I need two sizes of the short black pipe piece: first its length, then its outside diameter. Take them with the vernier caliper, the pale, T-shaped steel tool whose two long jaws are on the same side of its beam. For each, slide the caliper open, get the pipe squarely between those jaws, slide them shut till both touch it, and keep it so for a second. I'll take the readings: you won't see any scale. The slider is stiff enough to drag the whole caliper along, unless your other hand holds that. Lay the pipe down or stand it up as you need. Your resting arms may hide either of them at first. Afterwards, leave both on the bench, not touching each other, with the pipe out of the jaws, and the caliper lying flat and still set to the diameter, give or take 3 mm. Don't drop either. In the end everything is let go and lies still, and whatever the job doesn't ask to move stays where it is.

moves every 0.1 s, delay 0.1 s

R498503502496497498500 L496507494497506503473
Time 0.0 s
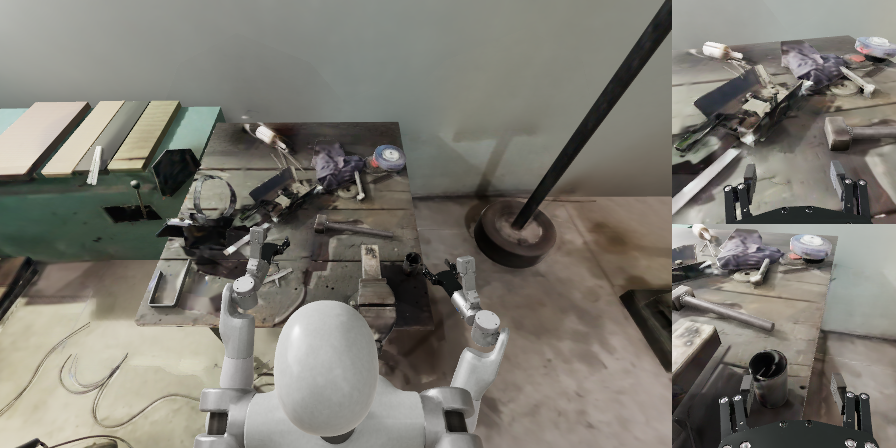C552 R579733390474529592596500527071e572756267 L446730417517526595599499483071e425754288

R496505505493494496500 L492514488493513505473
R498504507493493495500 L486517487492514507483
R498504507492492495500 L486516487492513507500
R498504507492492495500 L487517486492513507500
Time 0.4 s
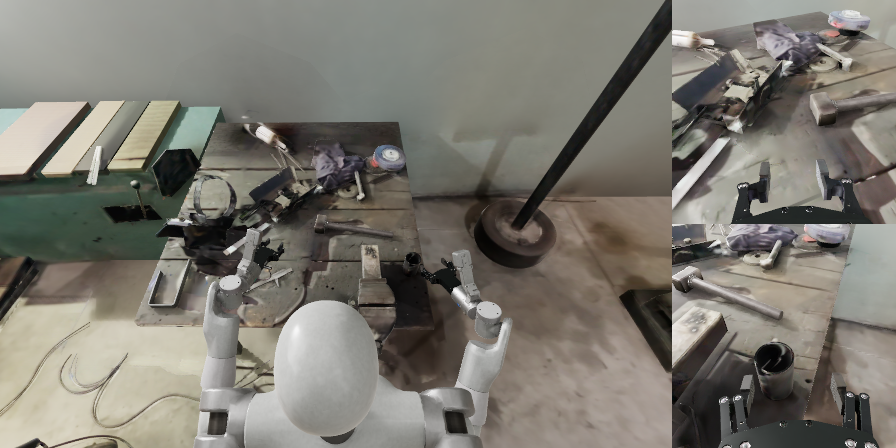C552 R577736392467540585593499537071e581753271 L444736411534538586593503462044e412749286

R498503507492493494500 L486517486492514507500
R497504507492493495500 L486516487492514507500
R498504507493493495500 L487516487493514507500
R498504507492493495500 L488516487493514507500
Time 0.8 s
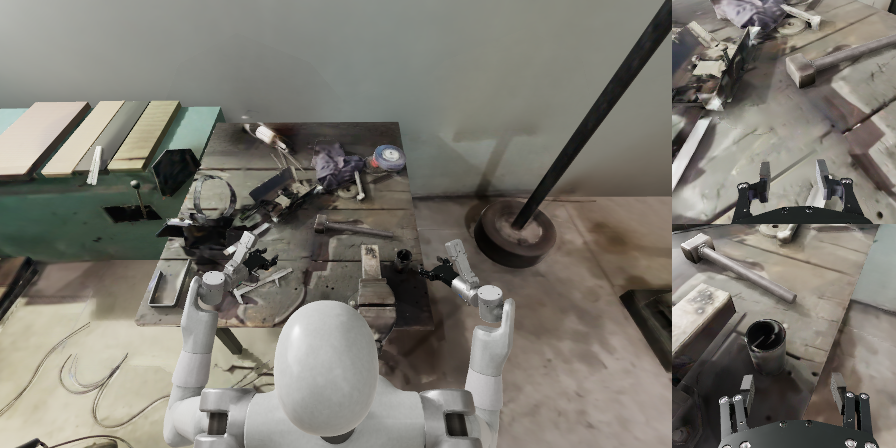C552 R575738394461552576588497547071e593747278 L440743405547551572582505443044e396739286

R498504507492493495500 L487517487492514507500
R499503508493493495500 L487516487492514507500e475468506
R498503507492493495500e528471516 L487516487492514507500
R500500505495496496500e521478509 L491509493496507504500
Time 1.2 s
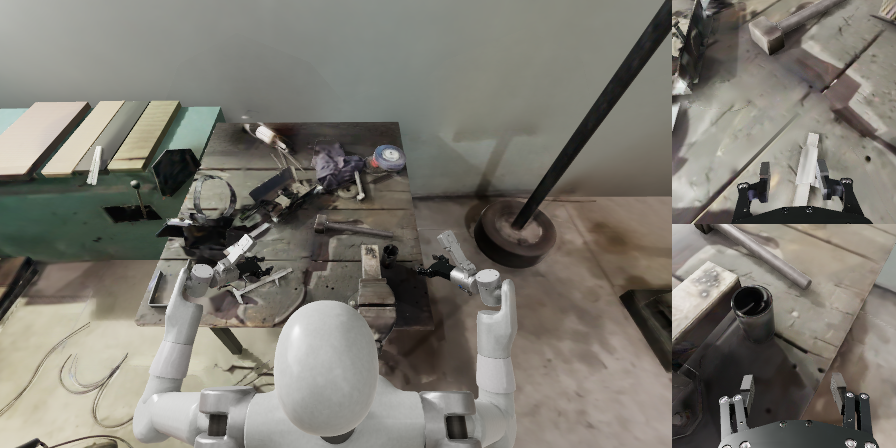C552 R572741396456563564582499557071e602739284 L436750399556563553566504425044e387728287

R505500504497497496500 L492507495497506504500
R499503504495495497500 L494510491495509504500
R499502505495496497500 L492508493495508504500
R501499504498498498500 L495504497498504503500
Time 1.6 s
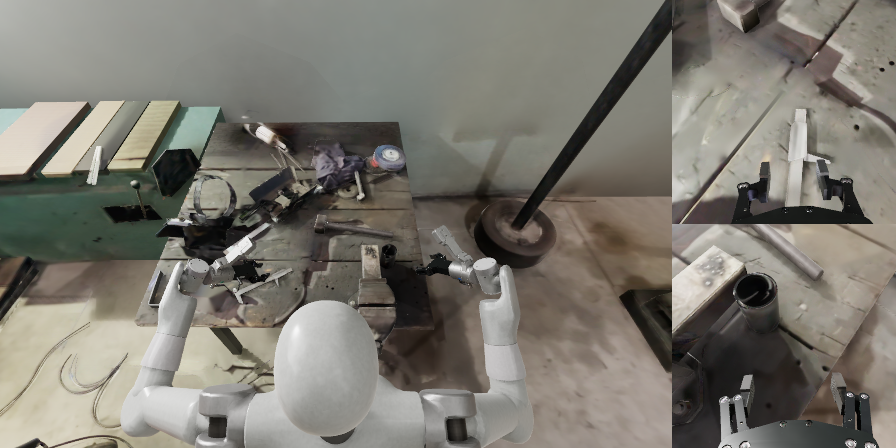C552 R573742398456569557579499562071e609732288 L433754395558569543558502418044e384722290

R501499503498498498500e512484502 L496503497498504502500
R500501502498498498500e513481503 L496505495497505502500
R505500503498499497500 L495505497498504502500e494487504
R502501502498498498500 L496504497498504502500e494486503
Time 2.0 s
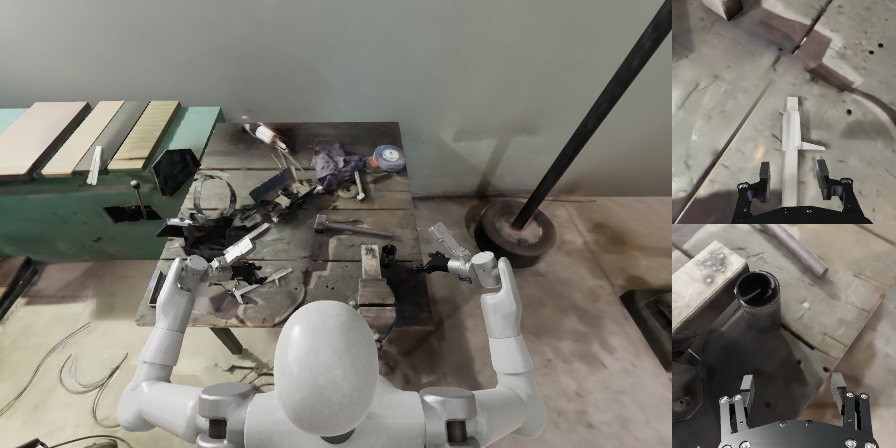C552 R572742399456571554577499564071e612727290 L432755394559571538553501415044e383720292

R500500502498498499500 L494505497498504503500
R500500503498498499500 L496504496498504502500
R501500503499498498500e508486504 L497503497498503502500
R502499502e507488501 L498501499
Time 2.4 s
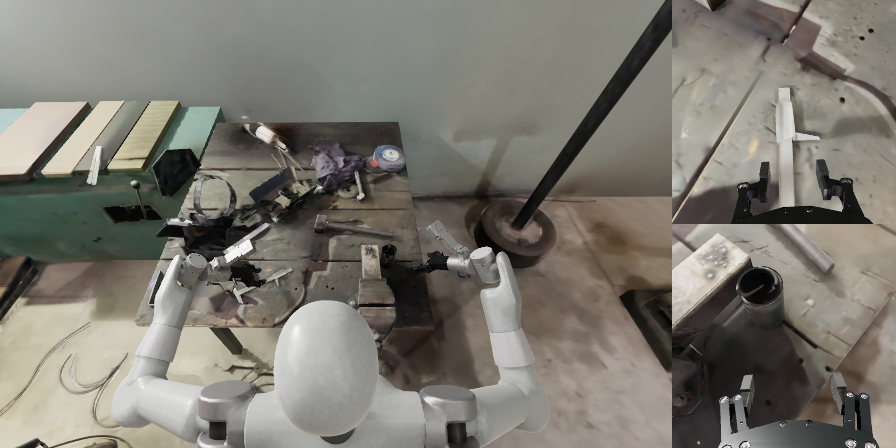C552 R571743399455574550574501567071e613724293 L431757392559575532548500412044e382716293

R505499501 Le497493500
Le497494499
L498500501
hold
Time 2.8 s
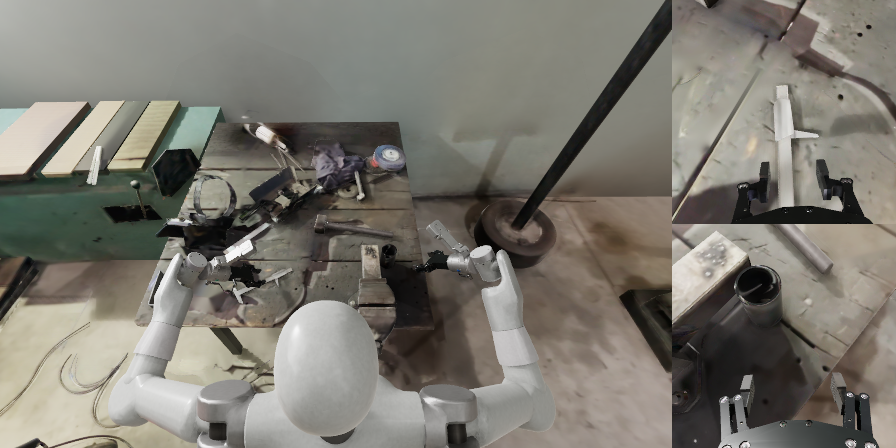C552 R572743399456574550575499567071e615721293 L431757392558575531547500412044e381715294

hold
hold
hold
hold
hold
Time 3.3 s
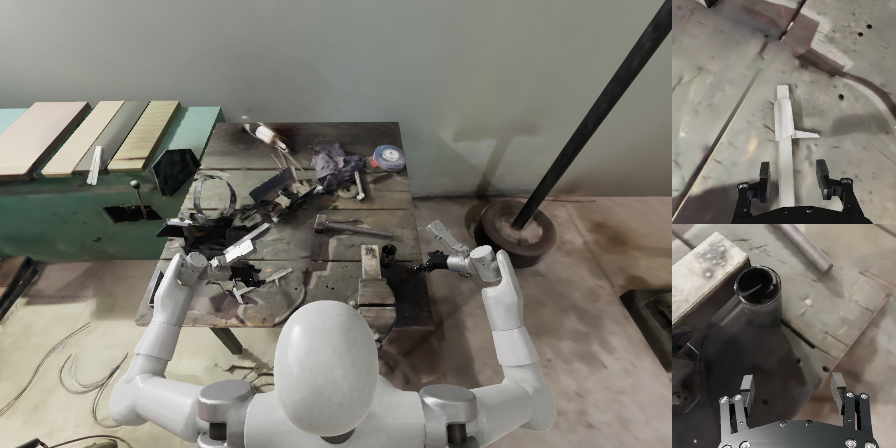C552 R572743399456574550575499567071e614720295 L431757392558575531547500412044e381715294

R490500507499493500500 L495508500
R481501513499485500500 L491516499
R479497518501482500500 L490521498500501500500
R478496520501483501500 L491521498
R477496520501483501500e491480534 L494519498e498497499
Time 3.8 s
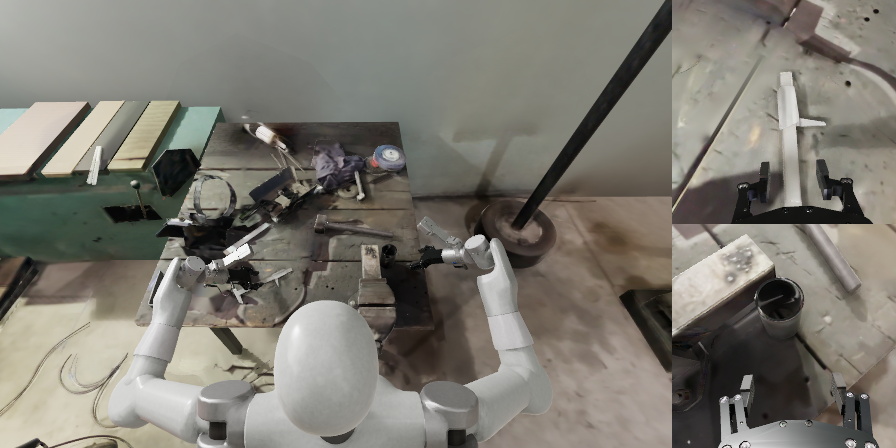C552 R565744404446575539559500581071e613717302 L427763392559574532546501411044e381715293

R476496519501482500500e489477535 L496517498e498495500
R480497518501484499500 L496512499
R477499518501486500500 L499508500
R477508514500490501500 L501506500
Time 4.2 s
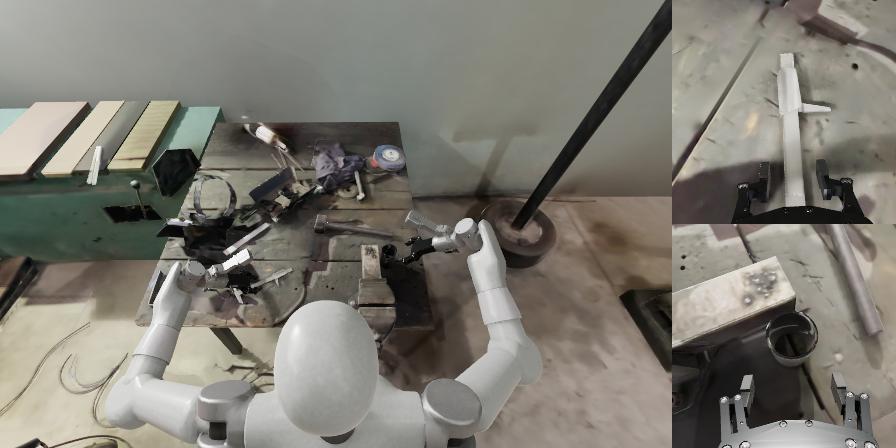C552 R555746411438575523535500594071e607710316 L426769392559575531546501411044e381715292

R480512510500495500500 L501506499
R486510505e496492507 L501505499
R490509503e500491504 L501503500
R496509503 L500503500e498494502
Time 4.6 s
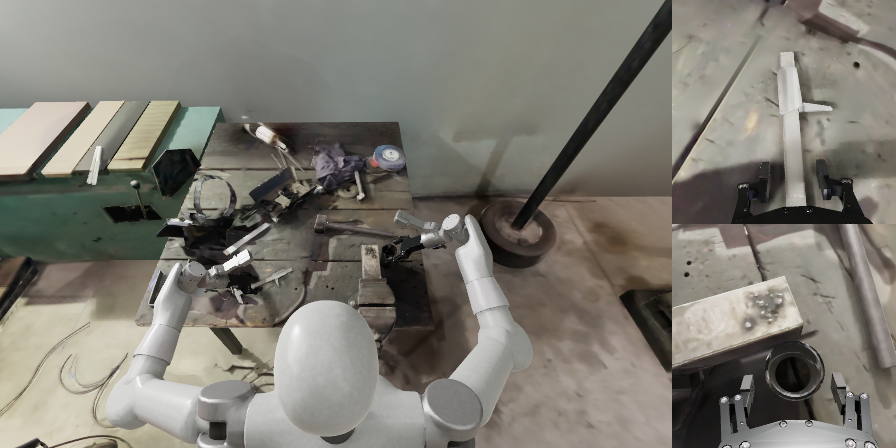C552 R549749414436574520530500595071e603709321 L426770392559574532546501411044e381715293

R494509502 L500503499e498493502
R492509501 L499504498
R495506500e501494502 L499503498
R496505500e502491502 L500503498
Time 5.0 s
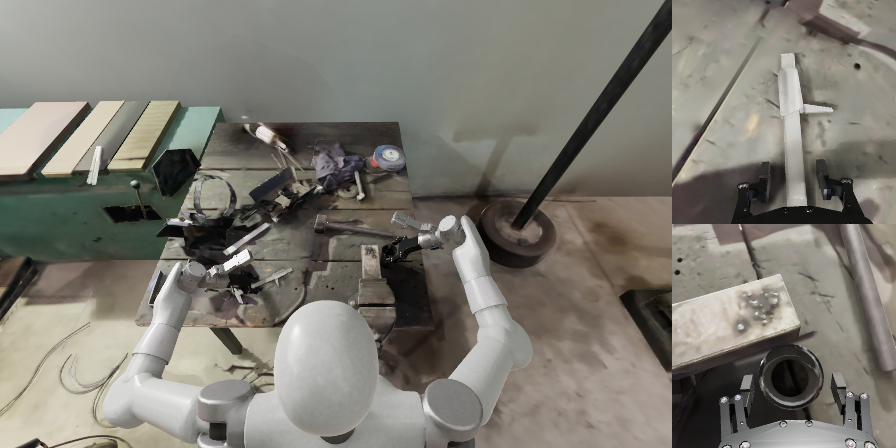C552 R546753414436574520530500595071e602708322 L426770392559574532546501411044e380714293

R500504502 L500503499
R497504502 L500503499
R495505501 L500503498
R494506501 L500503498
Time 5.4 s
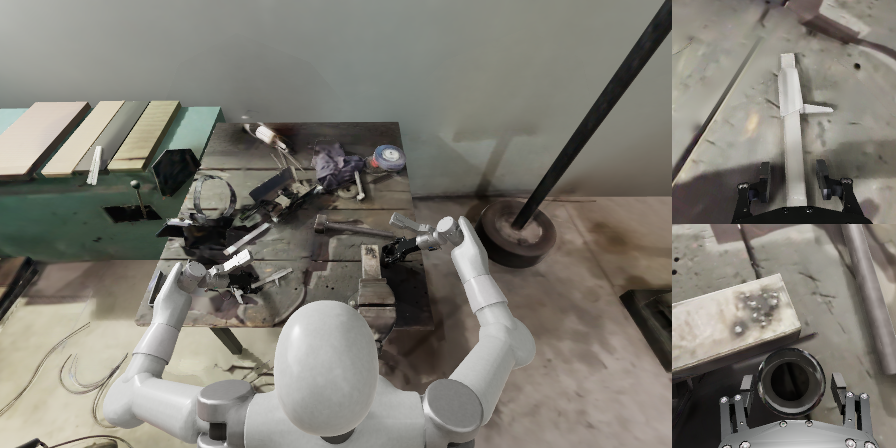C552 R547754415437575521531500595071e603706322 L426770392559574532546501411044e380713293

R495505500e500494502 L500503499e498493502
R497503499e501493501 L500503499e498494502
R502499500 L499503498
L499503498
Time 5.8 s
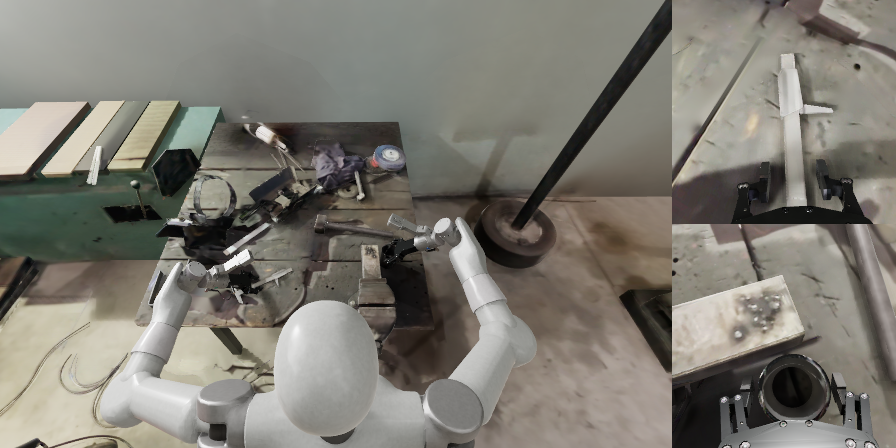C552 R545756415437575520531500595071e602705323 L426770392559574532546501411044e380712293

L499503498
L499503498
L499503498
L499503499
L499503499
R500500500500499500460 L499501498499500500460
R500500500500499500460 L499499498499500500460
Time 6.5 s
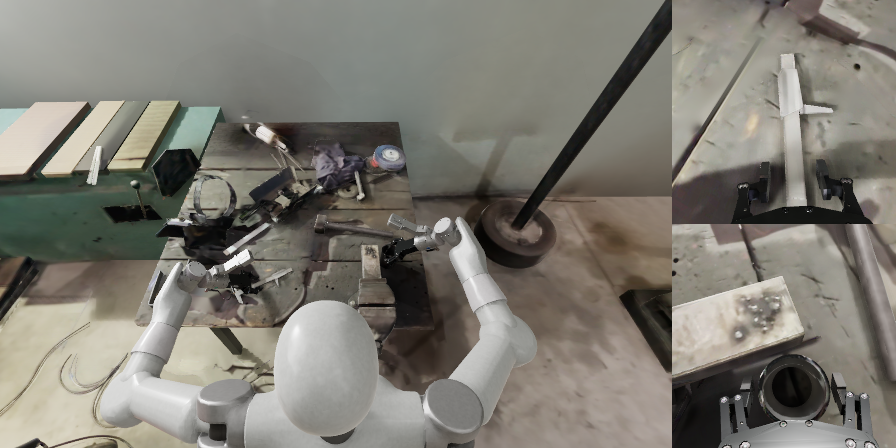C552 R545755415437575520530500595059e603705323 L426770392559574532546501411030e380712293

R500501501500500500460 L500499498499500500469
R499501500500500500460 L500498500500500500483
R500486500500500500460 L500498500500500500483
R502472500500500500460 L501498500500500500483
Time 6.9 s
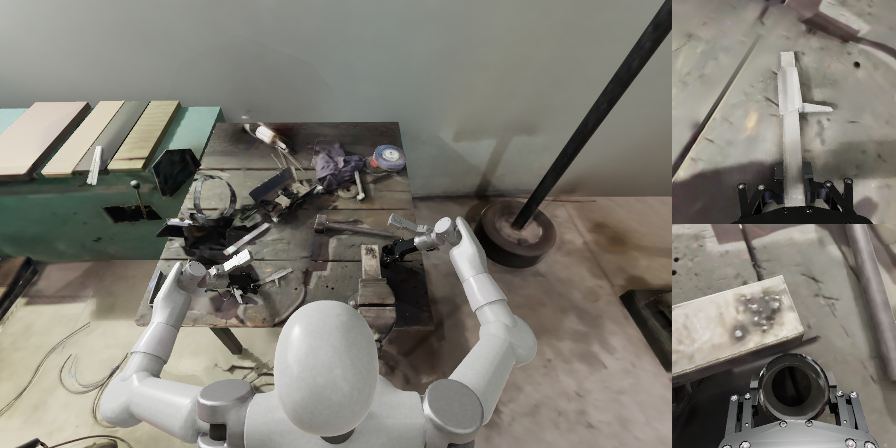C552 R545755415437575519530501595056e603704323 L426770392559575531547500411017e380712293

R503460502 L506496499500502500490
R503458503e506477501 L510493499500504499490
R502465502e505478501 L511492500501504499490
R503464502 L516494501501504500490
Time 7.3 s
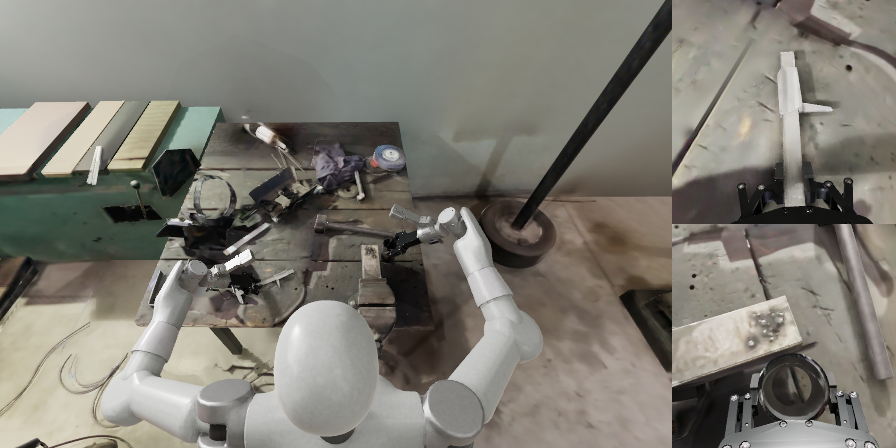C552 R546743415437575519530501595056e604699324 L428769391560575529544500410017e380712294

R501461501 L523495500500506500490
R499461501 L525495499500507499490e503497511
R491467500 L529495499501509499490e505497514
R483470499501502501490 L533496499501511499490
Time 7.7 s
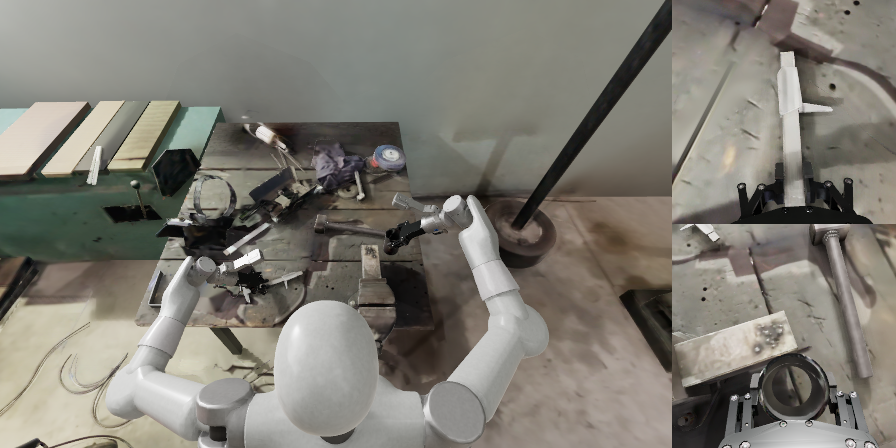C552 R546728415437575520531501595056e604692324 L437768390562575523535500406017e382713298

R485478499e501484500 L527496500501508499490
R478488498501501501490e501487500 L524497501501507499490
R473493498501503499490 L529497499501509499490
R471494495501502500490 L529496499501508499490
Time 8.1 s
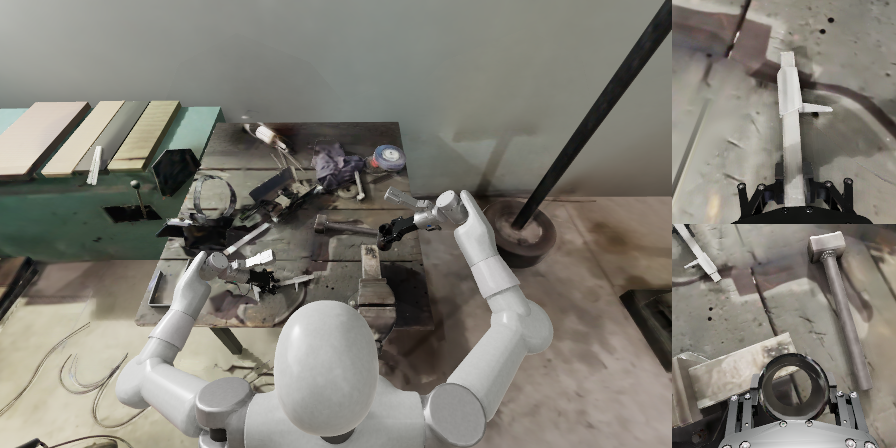C552 R538724415438575523534500594056e604689325 L447768390564575516524500403017e385714303

R469498495501501501490 L524496499500507500490e506495515
R466501495500502501490 L525497499500508500490e507493516
R462502494500502501490 L526497500501508499490
R461502494500502501490 L522498500501507499490
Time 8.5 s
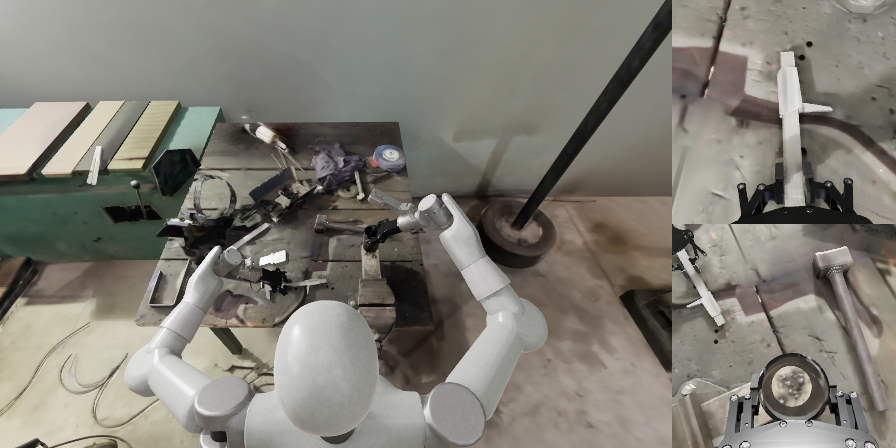C552 R526724413439575526539500592056e602691326 L457768389566575509513500401017e388714309

R462504494500503501490 L518500500500505499490
R462504494500502501490 L516499500500504499490
R463507494500502501490 L511500500501503500490e502492508
R463510494500502501490 L506501500e499490506
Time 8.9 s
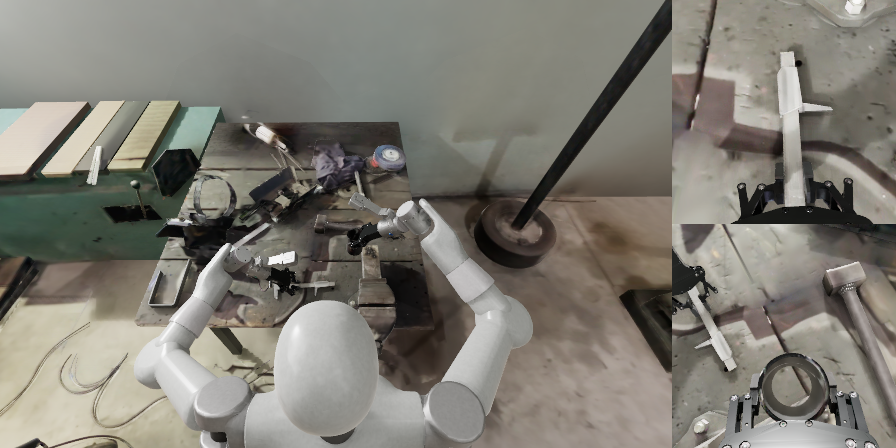C552 R510727412441575530545499589056e596696330 L465769389567574504506500400017e391714313

R464511493500502501490 L502502501500501500490
R466513494 L502500501
R466516494500501501490e484512507 L502499501
R467517494499502501490e484511506 L502498500
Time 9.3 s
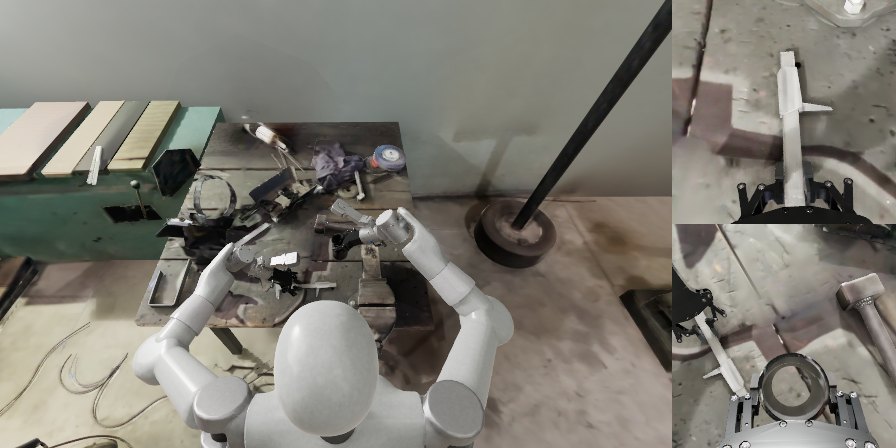C552 R497733410442575533548499587056e589703333 L465770389566575503505500400017e391712314

R468518494499502500490 L502498500e498491502
R468519495500502501490 L501498500e497489503
R469518495500502502490 L498499501
R474520495
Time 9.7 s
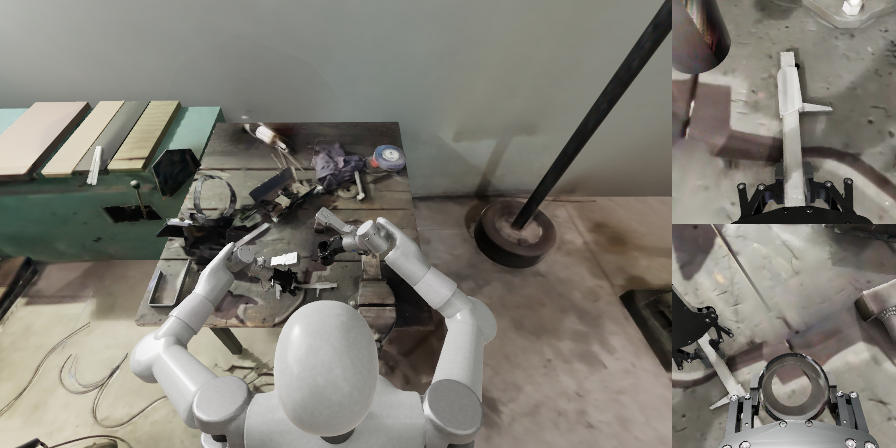C552 R486741409444575536552498585056e582709335 L465770389566575503505500400017e391710315

R478520495499501501490e490504502
R483518498e494500502
R492507500
R495505501 Le498491502
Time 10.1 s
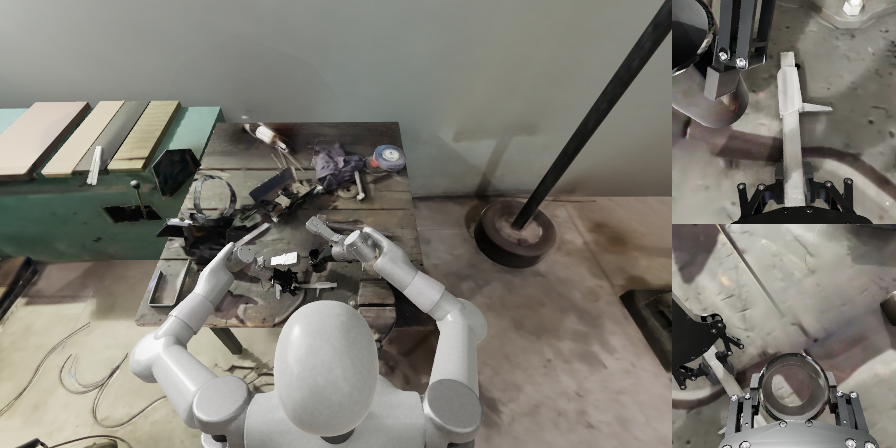C552 R479749407444575535553500585056e578712335 L465770389567575503505500400017e391710315

R496508501 Le498490502
R496510500e502496501
R496508500e503493502
R500502503
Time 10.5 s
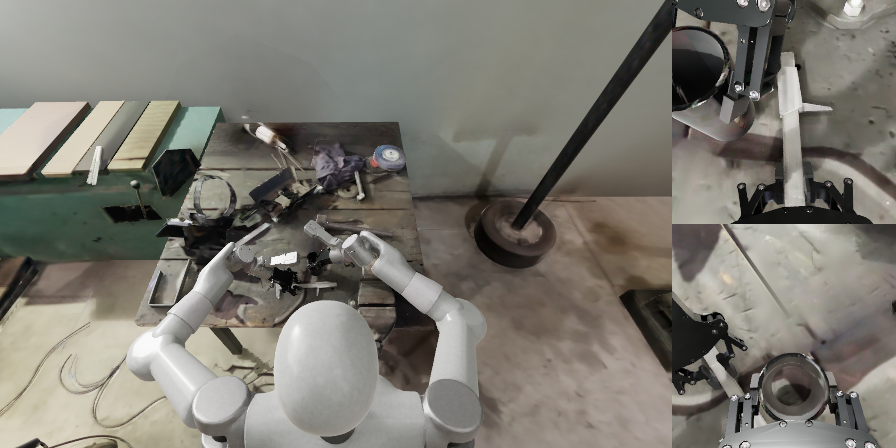C552 R477753406444575535553500585056e578712335 L465769389567575503505500400017e390708316

R501500504
R500502502
R500504501
R501505501e504493501 Le499492502
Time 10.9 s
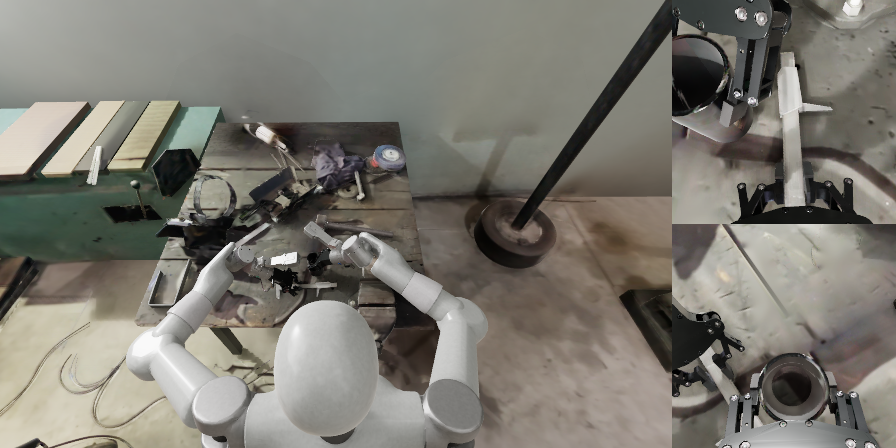C552 R478755407444575535553500585056e578711336 L465770389567575503505500400017e390707316

R501504502e504491502 Le499492502
R502501503
R502501502
R502501502
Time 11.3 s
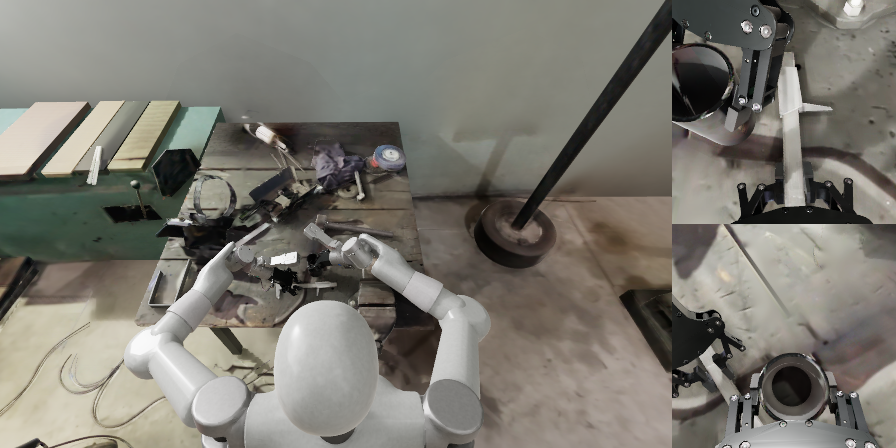C552 R477755407443574535553500585056e579709336 L465769389567575503505500400017e390706316

R502501502
R502501502
R502501502
R502501501
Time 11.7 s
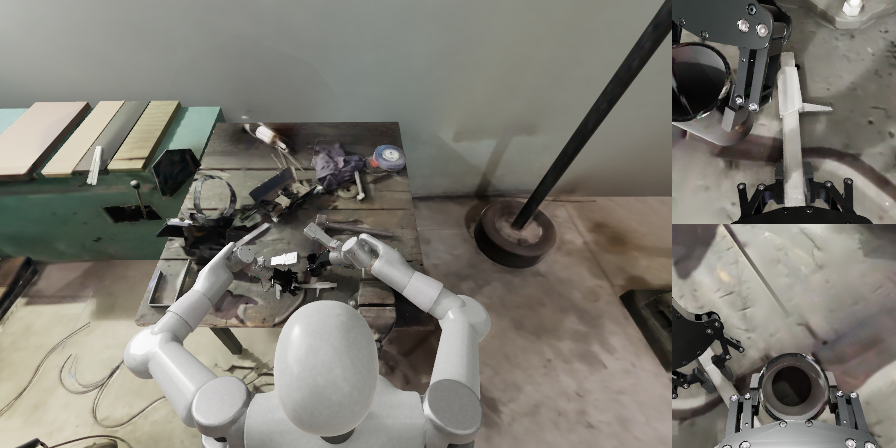C552 R477755407443574535553500585056e579709336 L465770389567575503505500400017e390706316

R502501501
R502501501
hold
R501501500500501500515 L500500500500500500540
R501501500500501500515 L500500500500500500540
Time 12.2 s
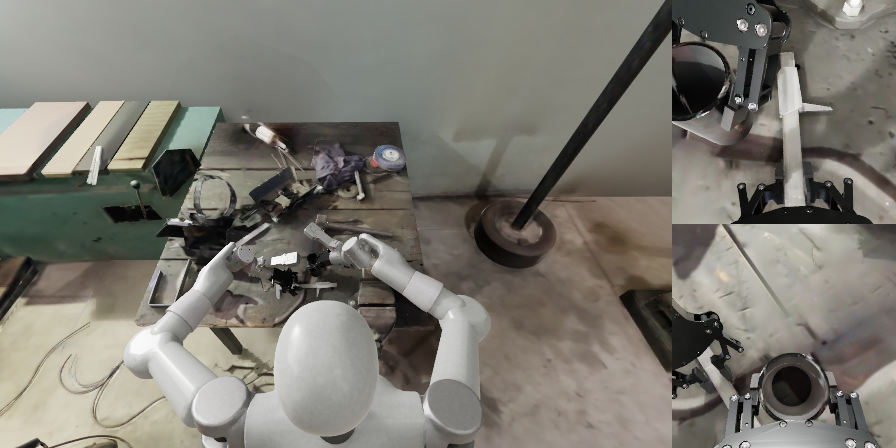C552 R477756407444574536553499585057e579709336 L465769389567574503505500400024e390706316

R501501499500500500512 L500500500500500500540
R498498499 L500500500500500500526
R498498499 L500500500500500500513
R498498499 L500500500500500500505
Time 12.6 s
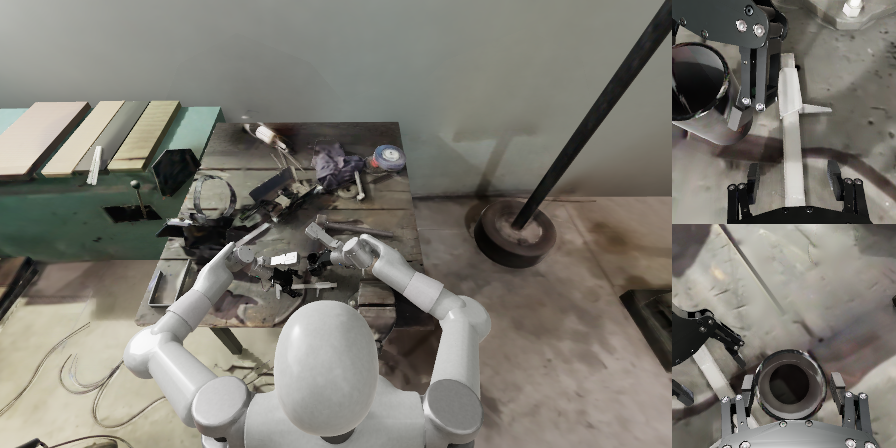C552 R478756407444575536554499584069e580710336 L465769389567574503505500400069e390706316

R498499499
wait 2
R505487495 L498491501500500499500
R512476491 L496482502501500498500
R519475496500498500500 L497481506501498494500
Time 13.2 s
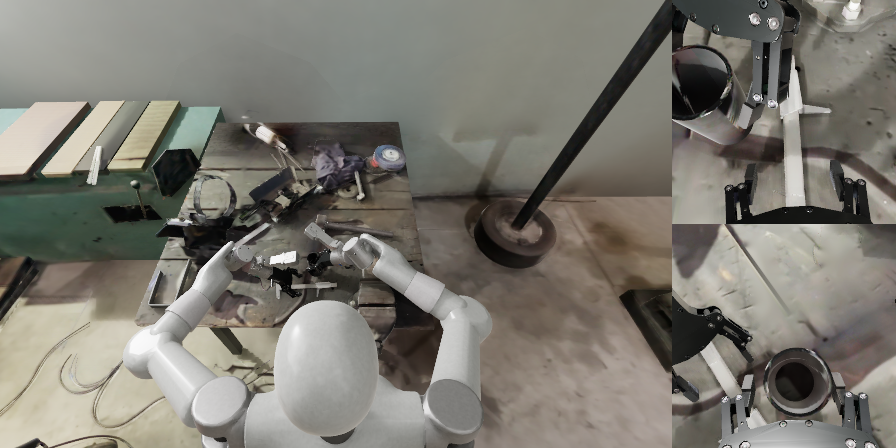C552 R479751405443574535553500585069e582708335 L465766389568573504505500400069e389705316

R520479499500495500500 L499484508501497490500
R521484503501493499500 L500489510501496487500
R521488506501491498500e514468500 L501492513501496485500
R523493510501488498500e509466502 L501494514501496485500
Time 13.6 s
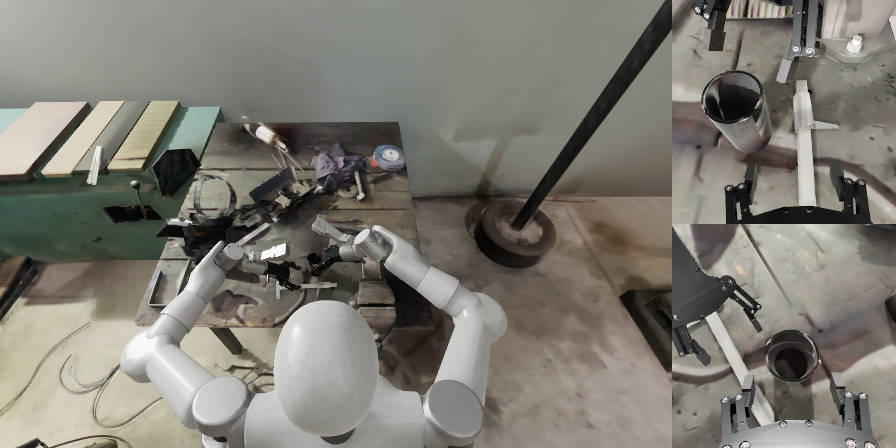C552 R486745403439575527542501591069e587700335 L465759394580559509510502401069e389707314

R525494515501486498500 L503494513501495484500
R524497515501486498500 L503493512501495484500
R522498515501486498500 L503494512501496484500
R520498513500486498500 L505495512502496485500
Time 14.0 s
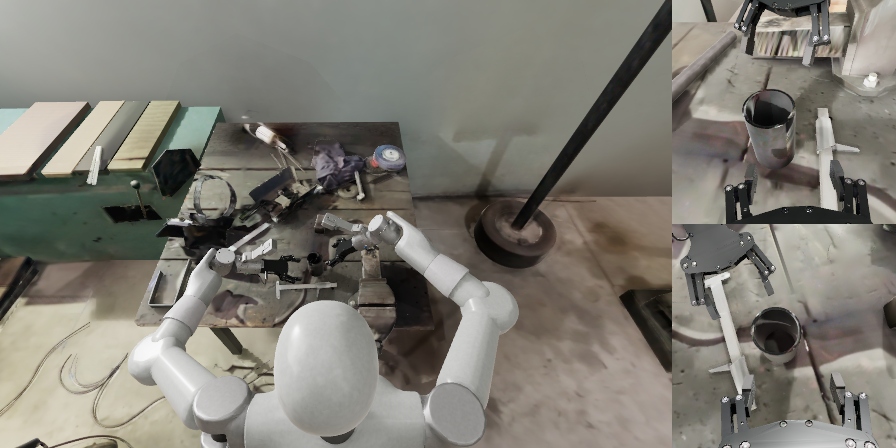C552 R494744407436576515523500597069e588691336 L466756399590540516517502401069e391711314

R520498513500486498500 L507498511501496487500e510510505
R512499509500492499500 L513502509500497491500e511508508
R504500505 L517507508500499495500
L519508505500500497500
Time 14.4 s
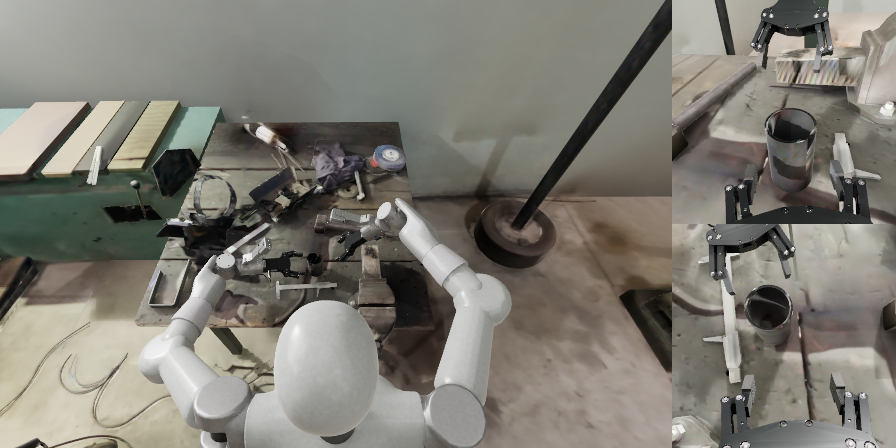C552 R499743411436577505508500600069e583687338 L470755405595524521522501402069e395716316

L517508503
L514507501
L510506500
L508506500
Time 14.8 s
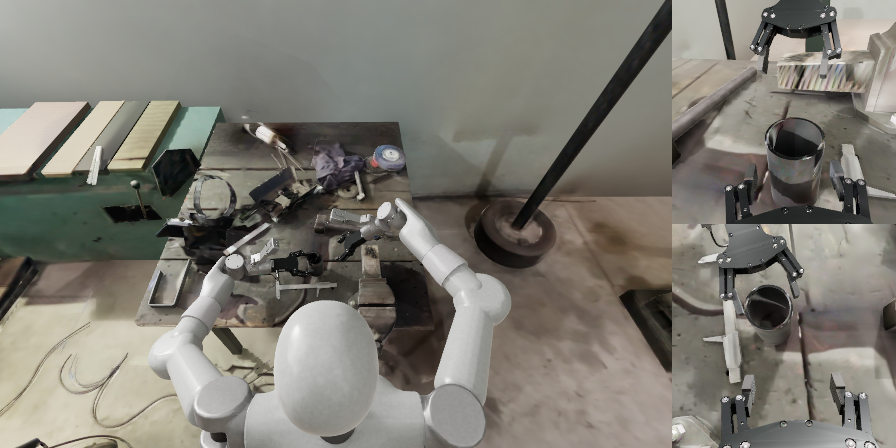C552 R499743411436577505508500600069e583687339 L475757406595523522522500402069e398718318

L507505500
L507504500
L507505500
L507505500
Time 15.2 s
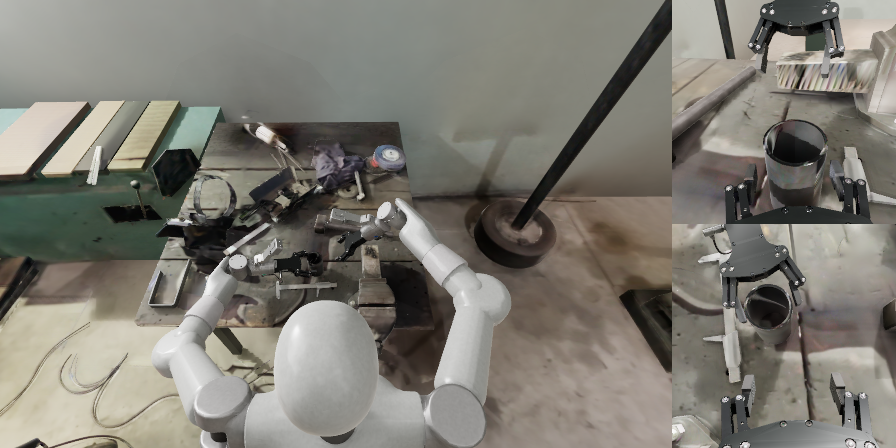C552 R500743411436577505508500600069e583687339 L478758407595523522522500402069e400719319

L507504500
L505503500
L502502499
L501502499
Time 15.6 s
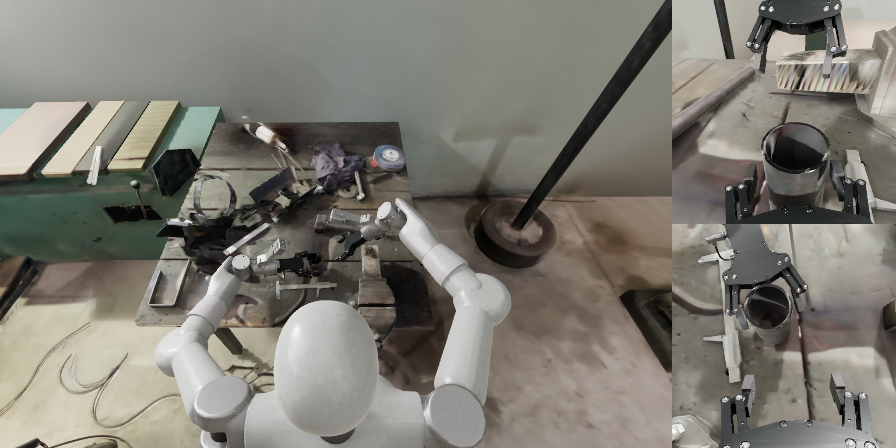C552 R500744411436577505508500600069e583687339 L479759407595523522522500402069e401719320

L501502499
hold
hold
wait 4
L500500500500500500460
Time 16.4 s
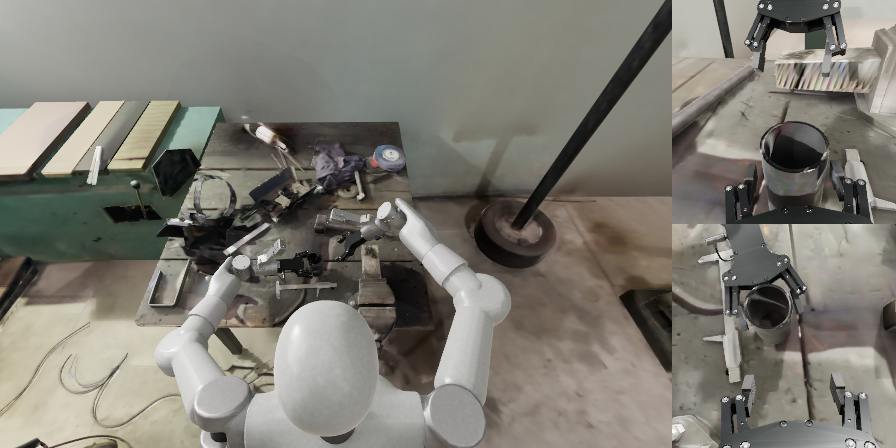C552 R500744411436577505508500600069e583687339 L480759407595523521522500402069e401719320

L500500500500500500460
L500500500500500500460
L500500500500500500460
L500500500500500500460
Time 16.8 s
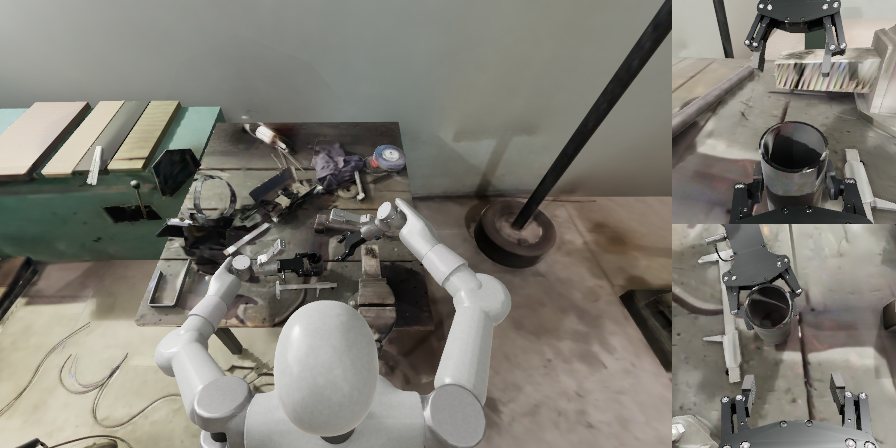C552 R500744411436577505508500600069e583687339 L480759407595523521522500402055e400719320

L500500500500500500460
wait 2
L499488499500500501490
L499476498500500503490
L497474497500501506490
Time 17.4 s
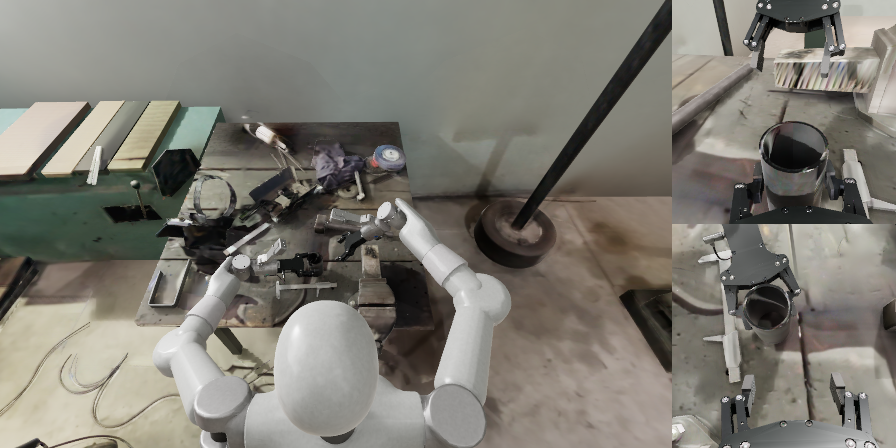C552 R500744411436577505508500600069e583687339 L479757406594526521522499402055e398717319

L496479495500502509490
L495487492500502513490
L494492491500502515490
L494494489499502516490
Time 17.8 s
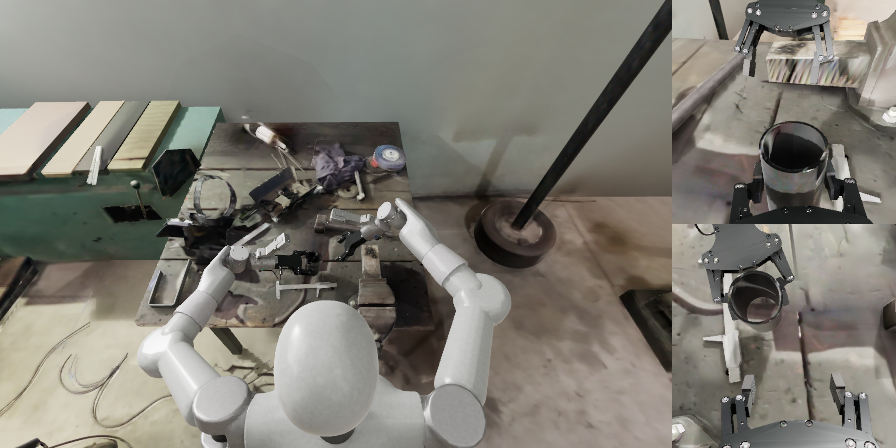C552 R500744411436577505508500600069e583687339 L477753402588544518520501402055e393710318

L494495489499501517490
L495495489500502517490
L495496489499502517490
L494496489499502517490
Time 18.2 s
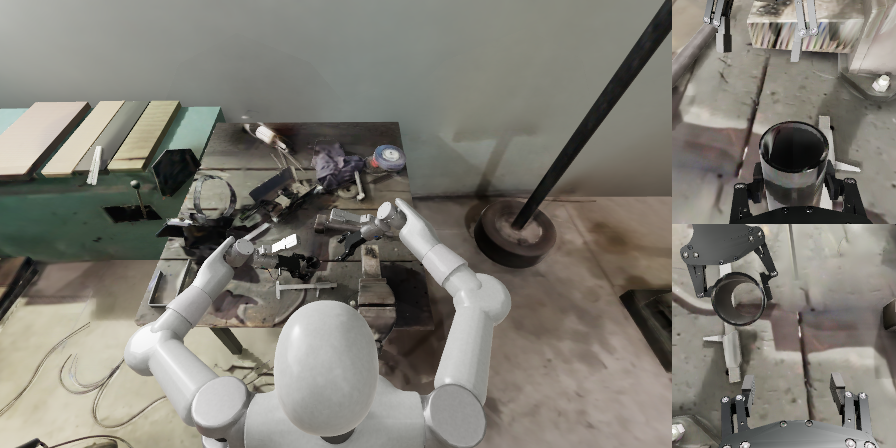C552 R500744411436577505508500600069e583687339 L474755397573567515518502402055e390702318

L494495489499503516490
L495496489499503516490
L496497489499502517490
L497497488498503517490
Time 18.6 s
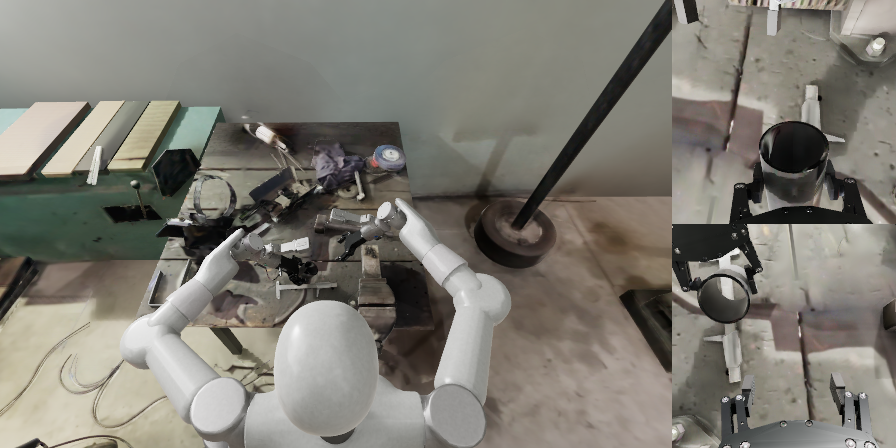C552 R500744411436577505508500600069e583687339 L471755393556582511515503401055e391697320

L496496488498503517490
L496496489499502517490
L496497489499502517490
L495498488498503517490
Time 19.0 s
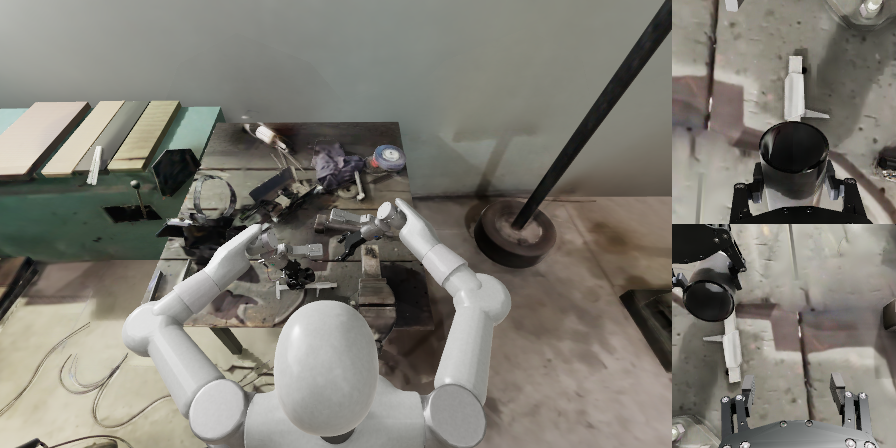C552 R500744411436577505508500600069e583687339 L467756388530595506512503401055e395689325

L495498488498503517490
L495498489499502517490
L495498489499502517490e522466513
L494499489498502517490e526463513
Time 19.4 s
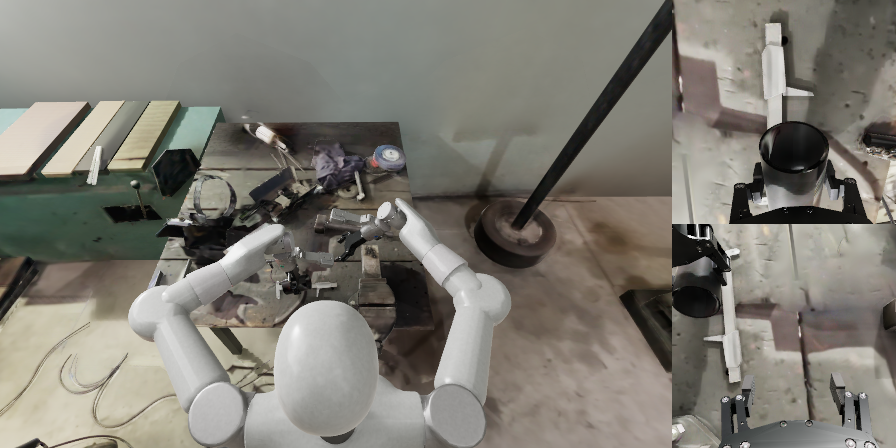C552 R500744411436577505508500600069e583687339 L465757382505600501508501400055e403680331

L492498492499503519490
L494503492499502515490
L496507493499501512490
L496510495499501508490e519488506
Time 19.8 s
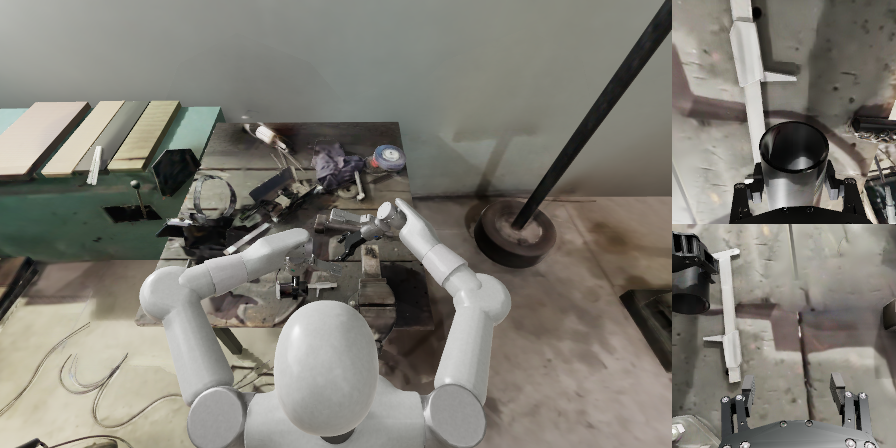C552 R500744411436577505508500600069e583687339 L462759378482598499506500400055e412671335

L499510498500501505490e515489504
L497507501501500504490
L500504499
L500504499
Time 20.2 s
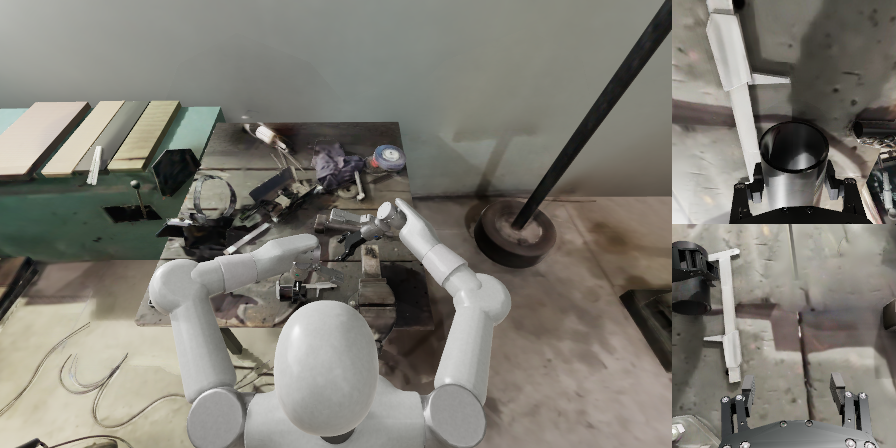C552 R500744411436577505508500600069e583687339 L461763377477597499505500400055e417669337

L500506500e507492500
L501506500e508490501
L499504503
L500504501
